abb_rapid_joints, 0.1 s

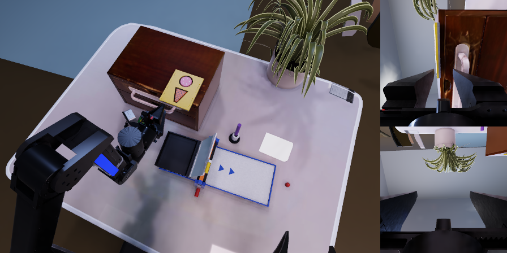R joints -3 -4 -1 -5 -4 1, 243 -268 308, 98 2 -18, -2 100 4, 90. L joints -15 131 43 88 -7 -93, 486 170 209, 98 -12 -12, -12 1 -99, 35. Camera 225 -25 803, 36 14 -92, 32 -95 -2
T_ROB_R: MoveAbsJ [-3.1,-3.6,-1.3,-5.3,-3.6,1.1], vmax, fine, tool0;
T_ROB_R: g_MoveTo 90.0;
T_ROB_L: MoveAbsJ [-14.8,130.8,43.3,87.7,-6.6,-92.7], vmax, fine, tool0;
T_ROB_L: g_MoveTo 34.5;

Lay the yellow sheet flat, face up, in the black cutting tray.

T_ROB_L: MoveAbsJ [-15.8,131.6,47.3,85.2,-9.9,-93.1], vmax, fine, tool0;
T_ROB_L: g_MoveTo 34.1;
